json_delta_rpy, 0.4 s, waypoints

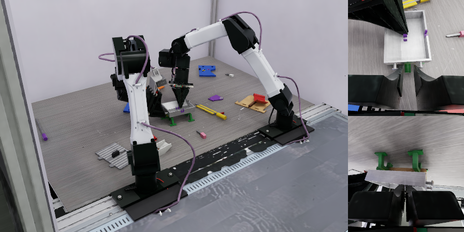R 302 -39 53, -27 31 -91, -46 -87 -16, 0. L 305 42 42, -22 -88 -43, -97 24 1, 22. Camera -726 720 745, 71 -50 -50, -58 -82 0

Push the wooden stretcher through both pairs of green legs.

{"right": {"position": {"x": 2.0, "y": 1.9, "z": 2.7}, "rotation": {"roll": 0.6, "pitch": -0.7, "yaw": -0.1}}, "left": {"position": {"x": 13.1, "y": 15.8, "z": 6.3}, "rotation": {"roll": 2.7, "pitch": -0.7, "yaw": 1.2}, "grip": 0.23}}
